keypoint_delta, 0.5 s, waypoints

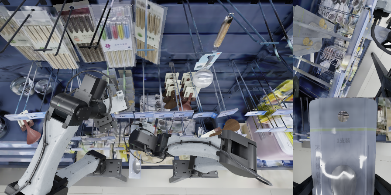R -59 820 216, -47 82 32, 87 50 0, 62. L -146 596 275, 22 91 36, 37 27 -89, 93. Camera 1707, -1 87 49, 100 1 0

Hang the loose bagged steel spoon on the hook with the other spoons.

R466509500501505486494486529 L453488523511496547456479519
